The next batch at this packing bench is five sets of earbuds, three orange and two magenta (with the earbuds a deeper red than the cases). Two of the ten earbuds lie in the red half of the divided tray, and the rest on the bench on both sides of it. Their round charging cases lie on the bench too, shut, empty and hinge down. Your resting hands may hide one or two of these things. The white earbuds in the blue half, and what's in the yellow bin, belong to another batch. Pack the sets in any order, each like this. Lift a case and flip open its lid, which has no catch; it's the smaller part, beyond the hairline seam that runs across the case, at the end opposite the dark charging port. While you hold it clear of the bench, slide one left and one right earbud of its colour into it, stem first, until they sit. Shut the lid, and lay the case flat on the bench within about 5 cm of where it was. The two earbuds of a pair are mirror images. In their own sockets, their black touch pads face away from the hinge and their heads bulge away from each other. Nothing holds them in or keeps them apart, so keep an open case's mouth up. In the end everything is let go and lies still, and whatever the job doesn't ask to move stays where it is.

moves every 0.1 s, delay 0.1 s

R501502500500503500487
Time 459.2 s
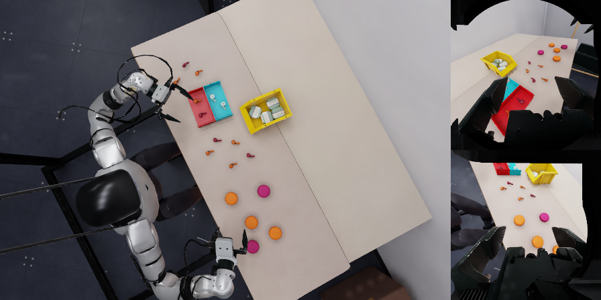C585 R506731204515565574598480498082e456718162 L469727302583530453450506414082e394728301

R502503500501505500487
R503507500502511501493
R505508500502516501500e486501496
R506511500502520501500e484502496
R507510502503520501500
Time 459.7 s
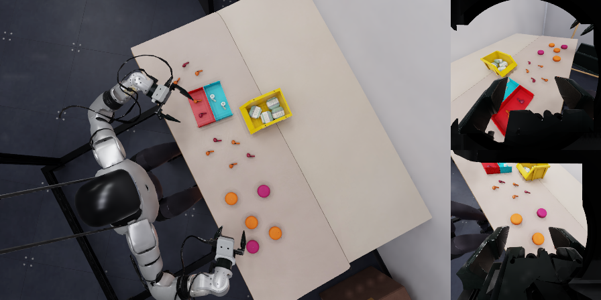C585 R507735204525564572597482483070e453719162 L469727302583530453450506414082e394728301

R508509503504521500500
R507511501503521501500
R506512500503522501500
R506512500502522501500
R505513501502521502500
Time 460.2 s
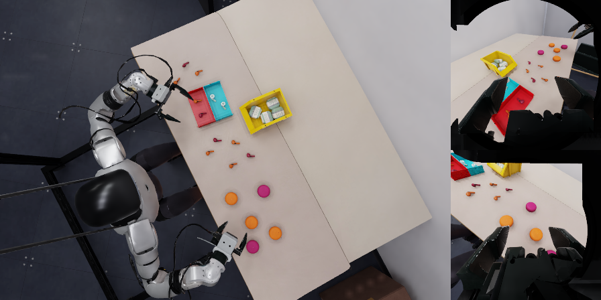C585 R511740204548561563586484451070e448724163 L469727302583530453450506414082e394728301

R504514501502520502500
R504515501503521503500
R504515501502521503500
R503515501502520503500
R503516500502520503500
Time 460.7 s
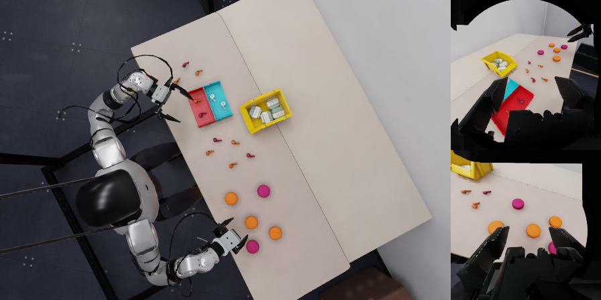C585 R514745204565559547564490424070e447733169 L469727302583530453450506414082e394728301

R503516500502520503500
R503515501501520502500
R503515501501521502500
R503515500500521502500
R503514500500519502500
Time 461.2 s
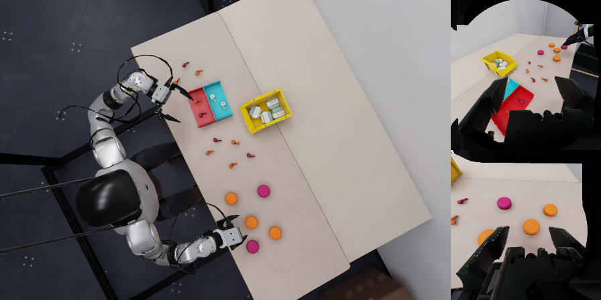C585 R516752204576560526535496407070e448743181 L469727302583530453450506414082e394728301

R503513501500518502500e501510524
R502507502500511501500
R501507506501508501500
R502506506502508500500
R502505506502507500500
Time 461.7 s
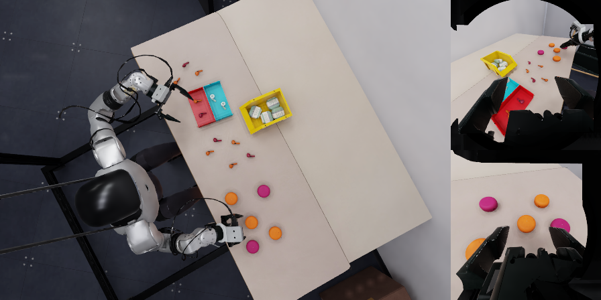C585 R518757202578562508512498401070e448747190 L469727302583530453450506414082e394728301

R503504504500507500500
R503504505500508500500
R502504506501507500500
R502503505501506499500e499501505
R502501506500503499500e499500500
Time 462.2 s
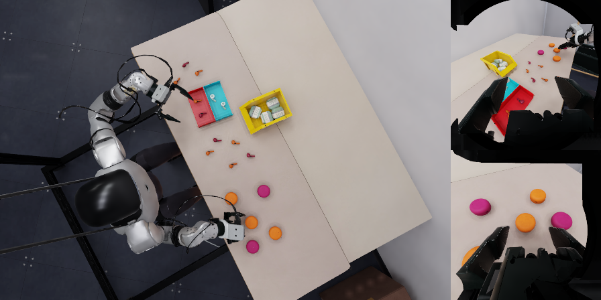C585 R519759202577563497497499400070e448749196 L469727302583530453450506414082e394728301

R502500510
R500499510
R501497509
R501497509
R500497509
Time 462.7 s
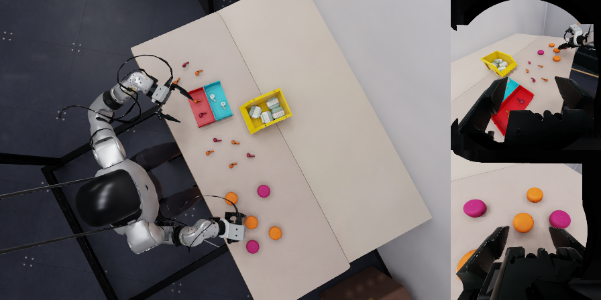C585 R519760202577563494493499400070e448749196 L469727302583530453450506414082e394728301

R500497509
R500497509
R500497509
R500497509
R500497509
R500497509
R500497509
R500497509
R501497507
R501498505
R500499503
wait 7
R502502500
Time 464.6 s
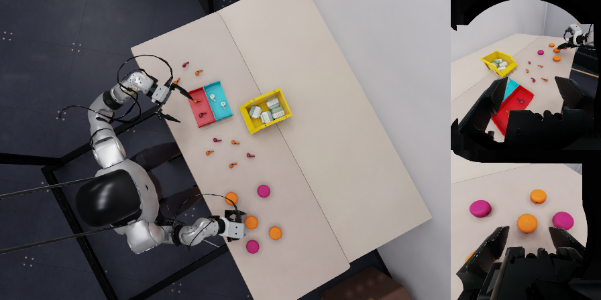C585 R519760204578563496495499400070e448749196 L469727302583530453450506414082e394728301

R504505500501501500500
R509512499
R512516498
R509513498
R508511498
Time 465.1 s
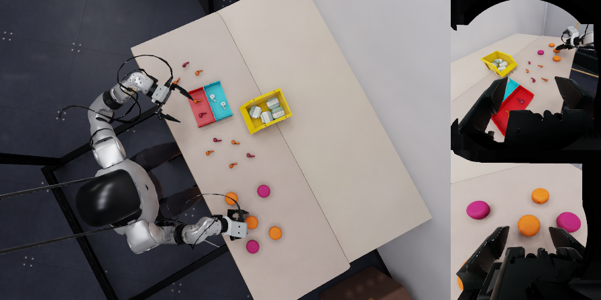C585 R522763204578562497495501400070e448748196 L469727302583530453450506414082e394728301

R508509498
R508510498
R507507498
R507506498
R507505498
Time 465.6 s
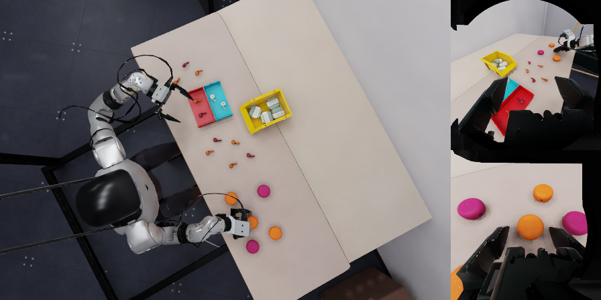C585 R525767204578563497495501400070e449748195 L469727302583530453450506414082e394728301

R507506498
R505504498
R504503498
R504502498
R503501498499500499460
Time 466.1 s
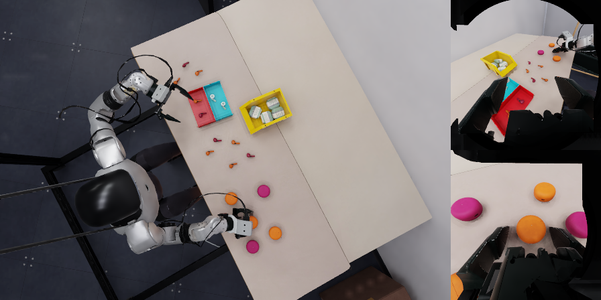C585 R526769204578563497495501400070e450748195 L469727302583530453450506414082e394728301

R502501498499500499460
R502500498499500499460
R501500497499501500460
R501500497499501501460
R501500497499501501460
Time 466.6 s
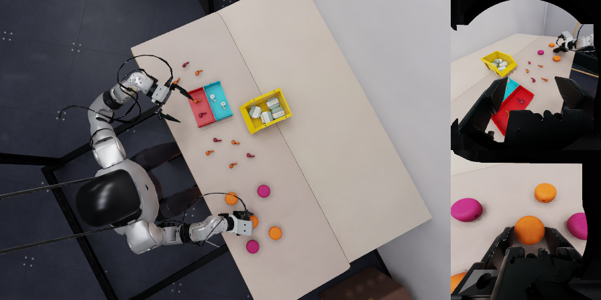C585 R527769204578562497495501400049e450748195 L469727302583530453450506414082e394728301

R500500497
R500500497
R501500497
R501500497
R500500497
R500500497
R501500497
R501500497
R500500497
R500500497
R501500497
R501500497
R500500497
R500500497
R500500497
R501500497
R501500497
R500500498
R500500498
R501500498
hold
R500500498
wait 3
R500496498 L501499498501501501460
R499493498 L502499496502502502460
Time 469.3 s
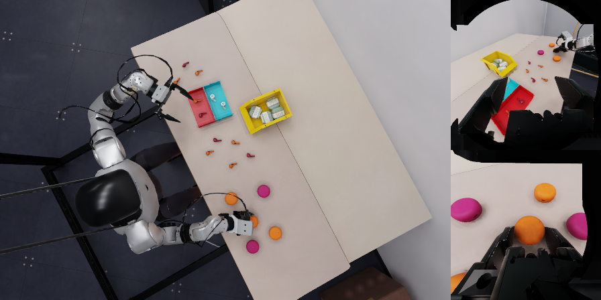C585 R527769204578563497495501400049e450748195 L469727302583530453450506414075e394727301

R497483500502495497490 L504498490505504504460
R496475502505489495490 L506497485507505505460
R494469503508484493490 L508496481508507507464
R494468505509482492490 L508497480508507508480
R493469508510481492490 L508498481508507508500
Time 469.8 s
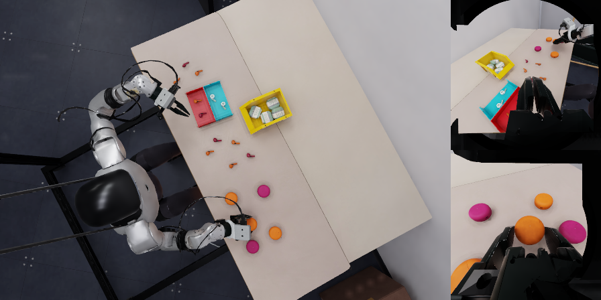C585 R525761203580559509508505400049e449747190 L471725297578540451443511418002e397723304

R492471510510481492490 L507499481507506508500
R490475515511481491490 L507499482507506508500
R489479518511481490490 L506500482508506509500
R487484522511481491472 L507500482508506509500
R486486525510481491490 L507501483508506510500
